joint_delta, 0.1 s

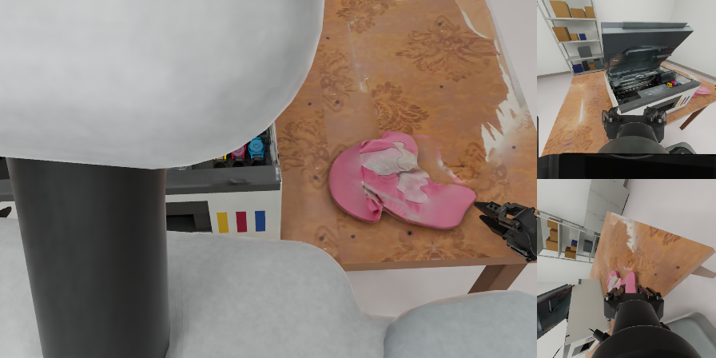R joints 23 14 -121 78 150 -10 -40, 445 -414 55, 66 51 -56, -32 -49 -81, 31. L joints 116 -69 -72 -136 -25 32 32, 299 325 233, 79 -24 -56, -28 -96 2, 89. Camera -119 -109 1028, 52 5 -85, 9 -100 0

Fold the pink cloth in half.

R371584517397567497358499
